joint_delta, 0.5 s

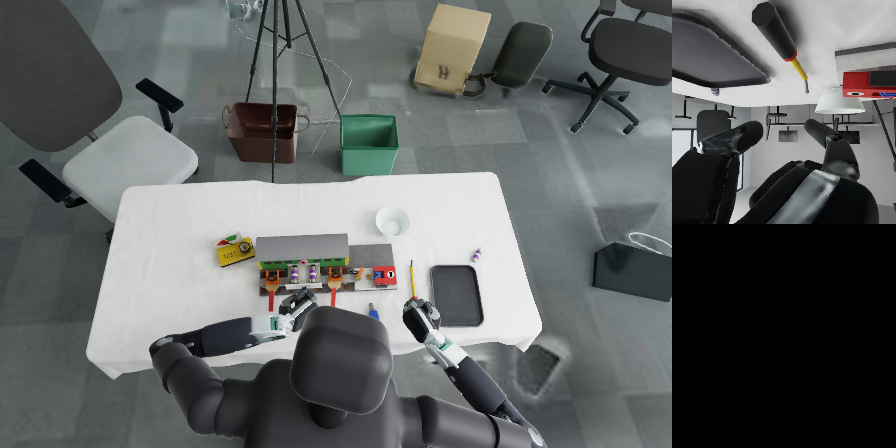R joints 2 -64 20 -127 118 -11 16, 314 -251 100, 86 -20 -47, 22 97 0, 37, tips 17 12 127, 21 78 147, 6 39 86, -11 34 83, -29 33 81. L joints -34 35 -55 -120 -118 -23 -43, 308 96 118, 85 11 -52, 12 -99 -2, 23, tips -35 11 128, -33 67 144, -11 34 85, 6 36 82, 22 39 80. Camera -10 -12 1197, 46 2 -89, 7 -100 2

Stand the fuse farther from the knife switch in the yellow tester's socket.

R500500500500500500500507t500500500i500500500 L457486663557758322487508t500501500i500499500r500500500
